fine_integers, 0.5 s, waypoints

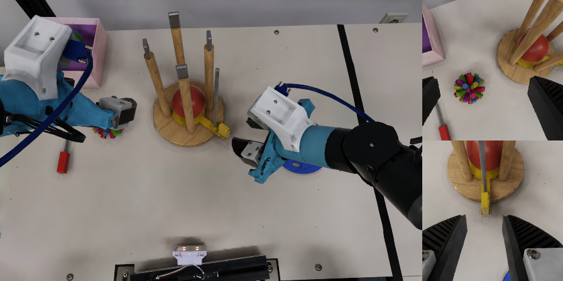R 314 -111 99, 42 52 -74, 78 -62 1, 40. L 352 139 195, 53 -24 -81, -39 -92 2, 94. Camera 118 -34 622, 33 -2 -94, -4 -100 1
31392,-11111,9947,-24063,-11700,-9299,3975,35155,13937,19519,28112,-5615,8929,9421

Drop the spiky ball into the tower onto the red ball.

31390,-11123,9940,-24066,-11711,-9297,3996,37153,17580,6872,29377,-4301,7510,9494
